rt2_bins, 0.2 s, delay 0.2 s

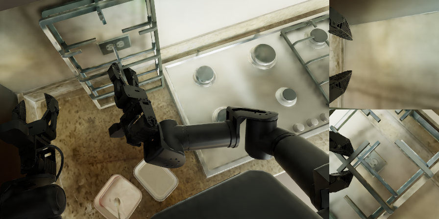R 547 40 233, 98 0 -21, 15 71 69, 29. L 550 333 205, 97 4 -23, 4 -100 -4, 67. Camera 170 26 812, 30 -11 -95, -35 -94 0

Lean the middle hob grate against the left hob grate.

0 130 128 126 127 128 128 255 128 128 128 128 128 128 77
